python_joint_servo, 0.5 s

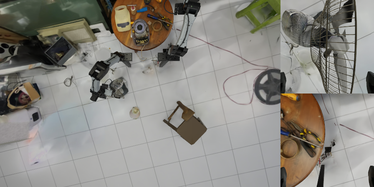R joints -13 78 98 -84 -5 -11, 278 -278 307, 44 -1 -90, 0 -100 1, 98. L joints 149 123 76 -43 -10 -111, -339 396 -31, -9 -15 -98, -98 18 6, 98. Camera -254 -6 1320, -8 4 -100, 0 -100 -4
right.servo_j([-0.224, 1.360, 1.702, -1.460, -0.088, -0.200])
right.gripper.move(0.098)
left.servo_j([2.601, 2.153, 1.328, -0.744, -0.178, -1.935])
left.gripper.move(0.098)

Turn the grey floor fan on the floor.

left.servo_j([2.653, 2.285, 1.285, -0.480, -0.028, -1.859])
